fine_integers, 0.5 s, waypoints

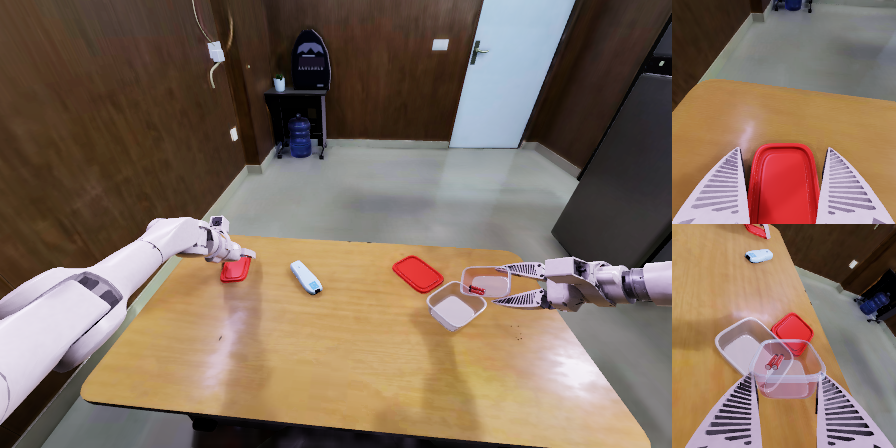R 528 -392 137, 57 48 -67, 82 -31 48, 78. L 756 392 23, 64 5 -77, 9 -100 1, 109. Base. Camera 43 24 680, 81 2 -58, 2 -100 -1
52778,-39233,13729,21957,18460,12794,7806,75613,39165,2322,-29261,-1281,-10663,10859,0,0,0

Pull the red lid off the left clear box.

52911,-39142,12138,19755,20011,12068,3794,75509,38803,5863,-29286,-1063,-10988,6922,0,0,2
